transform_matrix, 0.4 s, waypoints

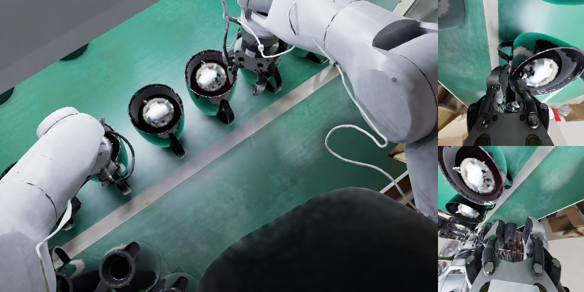R 495 -182 264, -13 21 -97, -68 -73 -7, 49. L 478 165 182, 6 1 -100, 96 28 6, 5. Camera 184 38 1045, 26 -13 -96, -45 -89 0
right matrix: 0.722 -0.679 -0.135 0.495 -0.649 -0.731 0.212 -0.182 -0.242 -0.066 -0.968 0.264; gripper: 0.049
left matrix: -0.279 0.958 0.063 0.478 0.960 0.279 0.008 0.165 -0.010 0.063 -0.998 0.182; gripper: 0.005

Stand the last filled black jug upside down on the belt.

right matrix: 0.722 -0.679 -0.135 0.495 -0.648 -0.732 0.211 -0.182 -0.242 -0.065 -0.968 0.264; gripper: 0.050
left matrix: -0.281 0.958 0.062 0.477 0.960 0.282 0.004 0.166 -0.014 0.061 -0.998 0.173; gripper: 0.019
